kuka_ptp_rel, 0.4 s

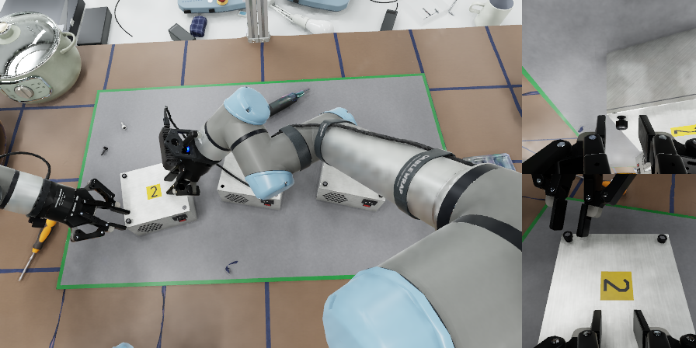R joints 117 -54 94 -143 -49 -74, 484 213 96, -16 66 -74, 97 24 0, 32. L joints -56 -95 -127 -77 59 -41, 402 317 100, -7 -66 -74, 99 -11 1, 32. Camera 180 -21 815, 41 3 -91, -3 -100 -4

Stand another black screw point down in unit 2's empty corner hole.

R: PTP_REL {A1 0.04, A2 -1.18, A3 -0.57, A4 1.94, A5 -0.14, A6 0.08}
R: GRIP(32.0)
L: PTP_REL {A1 1.53, A2 1.63, A3 2.72, A4 -5.10, A5 0.75, A6 1.54}
L: GRIP(31.6)
